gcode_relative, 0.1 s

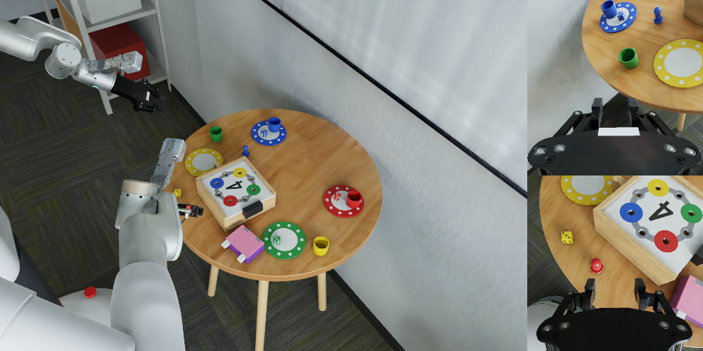R 395 -14 97, 47 39 -79, 71 -70 7, 42. L 467 326 140, 74 -19 -64, -51 -79 -35, 26. Camera 223 -614 911, 35 56 -75, 86 -51 2

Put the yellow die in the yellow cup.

T1 G91 G1 X0.6 Y6.1 Z0.4 A0.0 B0.0 C0.5 S41.7
T2 G91 G1 X-0.1 Y-0.4 Z0.2 A0.0 B0.0 C0.0 S27.1
